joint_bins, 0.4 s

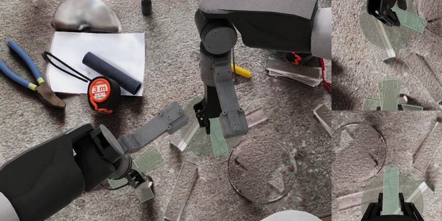R joints 81 41 -106 -84 14 -32 80, 328 -149 41, -40 13 -91, 32 95 -1, 29. L joints -101 29 127 -111 -82 45 -6, 328 44 42, 2 -20 -98, -99 -13 0, 33. Camera 126 80 1050, 27 -14 -95, -47 -88 0

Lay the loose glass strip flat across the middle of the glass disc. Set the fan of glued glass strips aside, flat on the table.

140 113 106 142 135 117 117 55 134 130 128 130 135 127 128 55
